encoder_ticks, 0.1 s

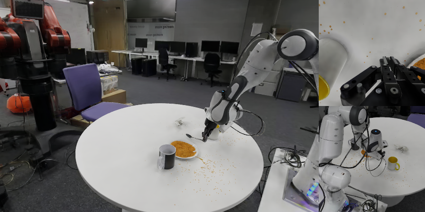R joints 2 26 -5 -138 15 174 -16, 528 -51 47, 17 -2 -98, 3 100 -1, 12. Camera 176 876 659, 57 -73 -38, -78 -63 3
2071,2342,1989,479,2223,4026,1866,12

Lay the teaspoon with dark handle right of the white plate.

2075,2382,1986,507,2222,4037,1869,0
